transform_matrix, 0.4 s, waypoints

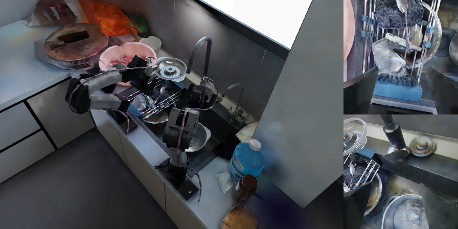R 340 -6 330, 78 51 -37, 44 -86 -25, 87. L 187 254 291, 61 10 -79, 15 -99 -1, 86. Camera -351 -604 1328, 40 47 -78, 76 -65 0
right matrix: 0.441 0.445 0.780 0.340 -0.031 -0.861 0.508 -0.006 0.897 -0.248 -0.366 0.330; gripper: 0.087
left matrix: 0.781 0.149 0.606 0.187 0.113 -0.989 0.098 0.254 0.614 -0.008 -0.789 0.291; gripper: 0.086

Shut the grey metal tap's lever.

right matrix: 0.466 0.434 0.771 0.329 -0.029 -0.863 0.504 -0.007 0.884 -0.258 -0.390 0.318; gripper: 0.086
left matrix: 0.781 0.151 0.606 0.187 0.114 -0.989 0.099 0.254 0.614 -0.008 -0.789 0.291; gripper: 0.087
